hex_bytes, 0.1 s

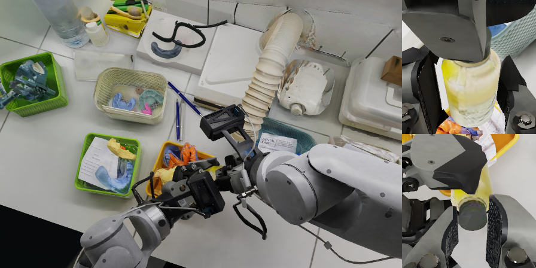R 44 704 113, -41 89 20, 84 29 46, 19. L 29 743 121, 71 35 61, 47 40 -78, 35. Camera 891, 0 97 26, 100 0 0

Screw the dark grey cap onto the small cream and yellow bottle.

7FC80A7FC7F47FCA88FFF800800800800800800FFF
